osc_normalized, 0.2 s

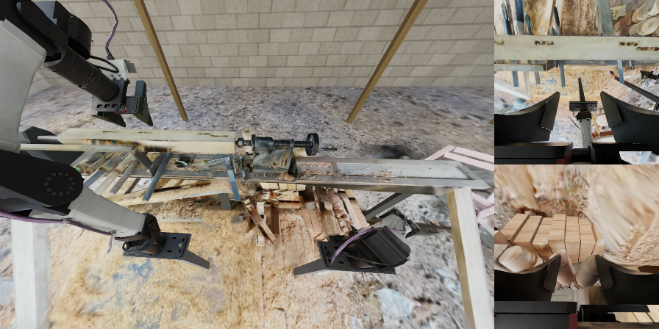R 171 -542 -493, 5 5 -100, -4 100 5, 74. L 279 378 323, 50 0 -86, 2 -100 2, 87. Camera -91 1 564, 65 5 -76, 6 -100 -2

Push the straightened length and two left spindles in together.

[-0.025, 0.007, 0.003, -0.002, 0.011, 0.005, -0.70, 0.000, 0.000, 0.000, 0.000, 0.000, 0.000, -1.00]
